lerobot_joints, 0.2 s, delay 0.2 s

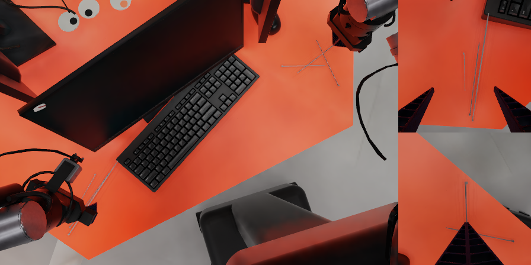R joints -37 -24 4 -73 -19 95 -13, 411 -318 34, 5 -16 -98, -94 -34 1, 2. L joints 17 62 7 -102 68 70 135, 226 459 57, 12 -13 -98, -71 -70 0, 103. Camera 203 138 866, 10 -3 -99, -30 -95 0
{"right_j1.pos": -36.8, "right_j2.pos": -24.3, "right_j3.pos": 3.9, "right_j4.pos": -72.7, "right_j5.pos": -19.0, "right_j6.pos": 95.2, "right_j7.pos": -12.7, "right_grip.pos": 2, "left_j1.pos": 16.8, "left_j2.pos": 62.4, "left_j3.pos": 7.5, "left_j4.pos": -101.7, "left_j5.pos": 68.1, "left_j6.pos": 70.2, "left_j7.pos": 135.3, "left_grip.pos": 100}

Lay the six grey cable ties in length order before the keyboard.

{"right_j1.pos": -35.5, "right_j2.pos": -25.3, "right_j3.pos": 4.6, "right_j4.pos": -81.3, "right_j5.pos": -20.7, "right_j6.pos": 101.4, "right_j7.pos": -9.5, "right_grip.pos": 0, "left_j1.pos": 16.8, "left_j2.pos": 62.4, "left_j3.pos": 7.5, "left_j4.pos": -101.7, "left_j5.pos": 68.1, "left_j6.pos": 70.2, "left_j7.pos": 135.3, "left_grip.pos": 100}
